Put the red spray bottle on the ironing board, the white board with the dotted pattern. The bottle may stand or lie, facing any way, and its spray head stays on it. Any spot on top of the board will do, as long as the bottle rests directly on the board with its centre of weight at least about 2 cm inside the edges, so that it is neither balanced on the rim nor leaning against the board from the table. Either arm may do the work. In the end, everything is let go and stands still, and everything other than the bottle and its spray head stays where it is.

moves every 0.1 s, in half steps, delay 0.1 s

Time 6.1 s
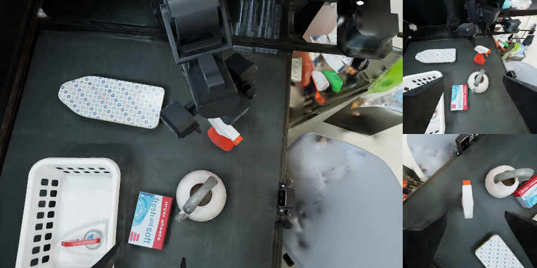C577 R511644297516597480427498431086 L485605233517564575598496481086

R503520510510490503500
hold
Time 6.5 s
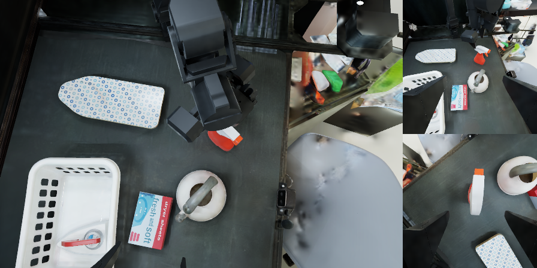C577 R511646298516598485430500428086 L485605233517564575598496481086

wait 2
R507520491500502500500
R518566476500508500500
R525604469500514500500
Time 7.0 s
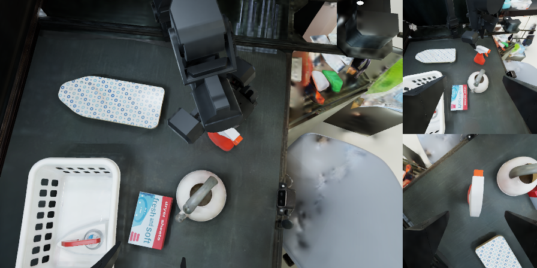C577 R513651296516597484429500430086 L485605233517564575598496481086

R520592476500512500500
R509544489
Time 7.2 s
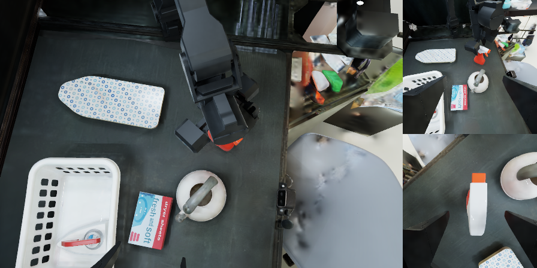C577 R515662293514598483425500434086 L485605233517564575598496481086

R502508496
hold
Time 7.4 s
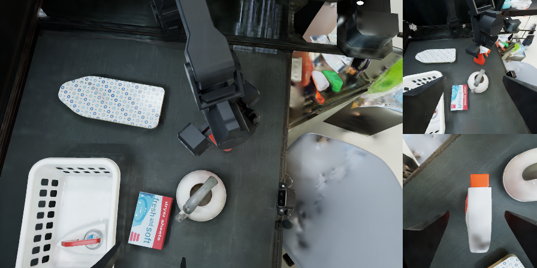C577 R515663293514598483425500434086 L485605233517564575598496481086

hold
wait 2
R502500502500500500460
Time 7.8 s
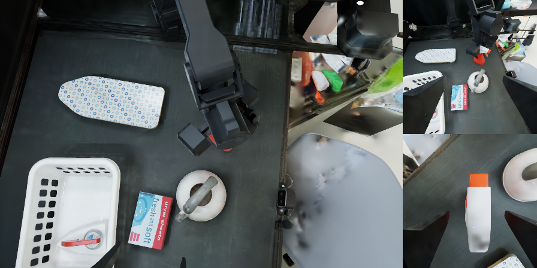C577 R515663293514598483425500434086 L485605233517564575598496481086

R500500500500500500460
R500500500500500500460
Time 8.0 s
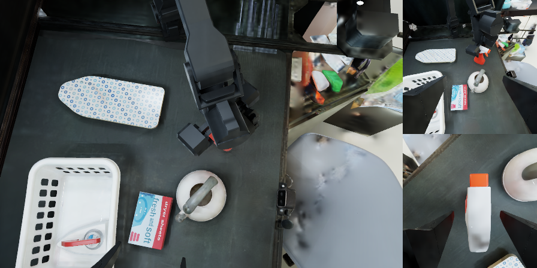C577 R515663293514598483425500434050 L485605233517564575598496481086

R500500500500500500462
R500500500500500500482
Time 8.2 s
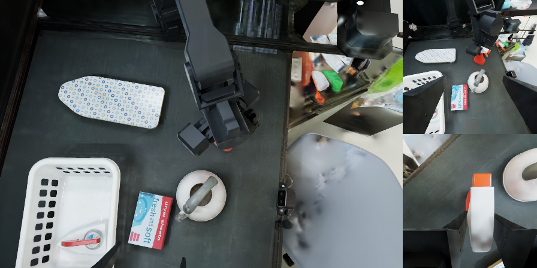C577 R515663293514598483425500434028 L485605233517564575598496481086

R500500500500500500484
R500500500500500500486
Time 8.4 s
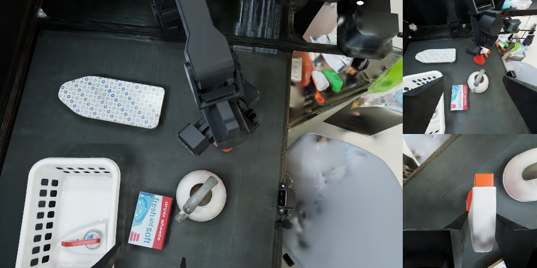C577 R515663293514598483425500434027 L485605233517564575598496481086

R500500500500500500486
R500500500500500500486
R500480500
R500460500
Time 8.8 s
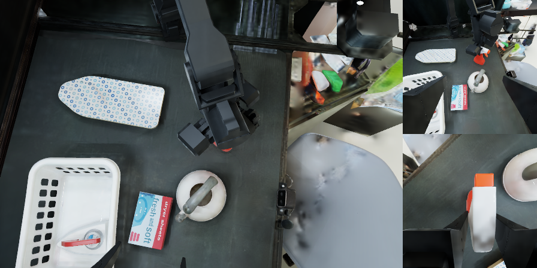C577 R515662293514598483425500434027 L485605233517564575598496481086

R492444503
R481440508
